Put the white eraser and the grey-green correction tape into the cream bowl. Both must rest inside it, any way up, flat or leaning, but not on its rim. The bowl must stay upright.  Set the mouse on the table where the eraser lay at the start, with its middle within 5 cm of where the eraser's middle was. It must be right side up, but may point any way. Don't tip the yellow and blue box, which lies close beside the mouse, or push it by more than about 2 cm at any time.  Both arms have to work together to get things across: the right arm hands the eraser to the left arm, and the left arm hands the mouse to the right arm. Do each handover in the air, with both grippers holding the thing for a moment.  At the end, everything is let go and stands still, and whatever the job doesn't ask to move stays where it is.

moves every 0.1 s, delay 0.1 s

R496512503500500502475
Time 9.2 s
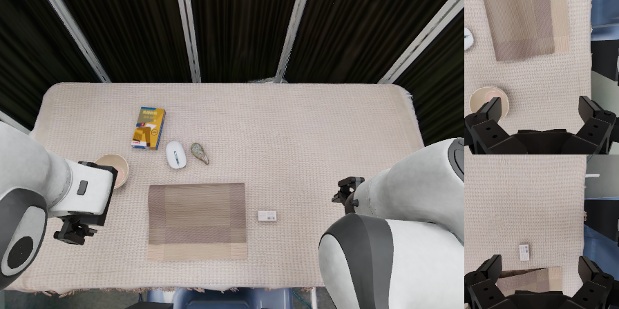C568 R559640267499600499493499400085e550554151 L434640276498600500490500401085e426555158

R493523506500499504475
R487547513501499508479
R483560518501499510487
R480568519501498511500
R480566520501498511500
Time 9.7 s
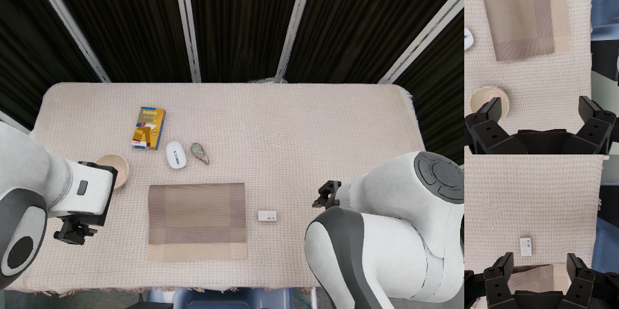C568 R553659272487599499495498400060e553550163 L434640276498600500490500401085e426555158

R481563520501498511500
R481564520501499511500
R482556518501499510500
R485547517502499508500
R490528512502499506500
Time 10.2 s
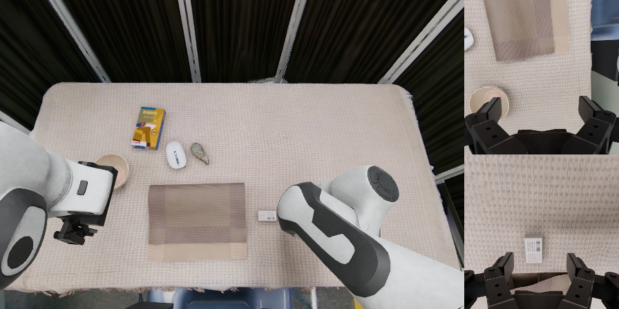C568 R544691280470595499498498400060e554547198 L434640276498600500490500401085e426555158

R495518508501500504500
R498506504
R499501502
hold
hold
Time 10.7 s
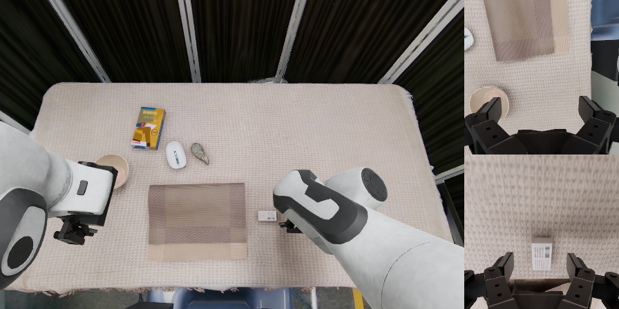C568 R542698283465594500499500400060e552550210 L434640276498600500490500401085e426555158

hold
R496508499
R493515499
R493519499
R496512501
R498506502
R498507502
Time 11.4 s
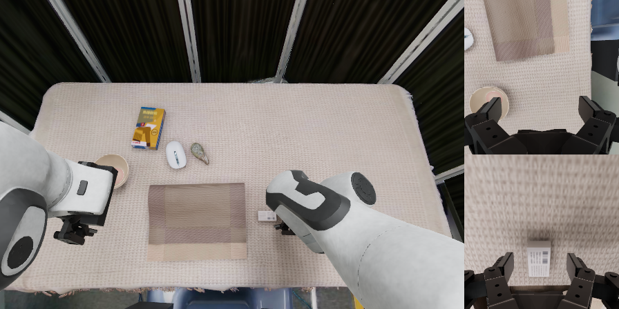C568 R539703282465594500499499400060e549552215 L434640276498600500490500401085e426555158

R497510501
R497510502
R498508502
R498507501
R498508501
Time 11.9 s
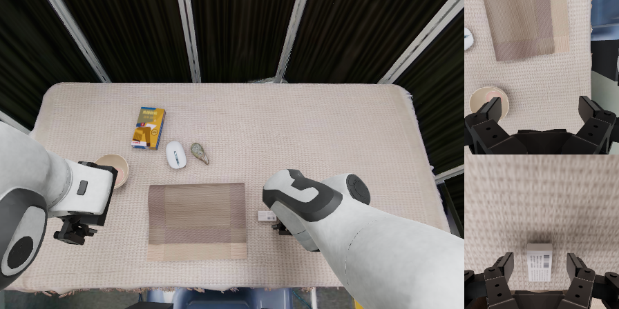C568 R538706282465594500499499400060e548553218 L434640276498600500490500401085e426555158

R499505501
R500502502
hold
hold
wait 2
R501501501500501500460
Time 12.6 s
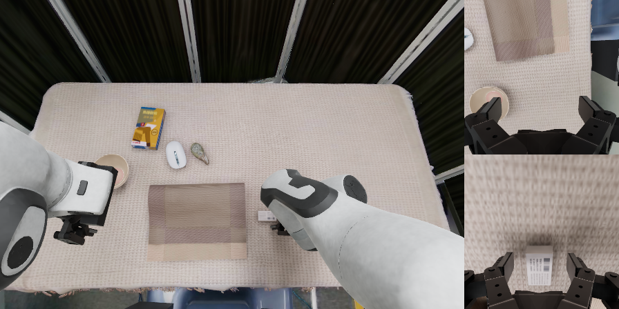C568 R537708282465594500499499400060e548554220 L434640276498600500490500401085e426555158

R501501500500501500460
R500501500500500499460
R500501500500499499460
R500501500500500500462
R500501499500500500470
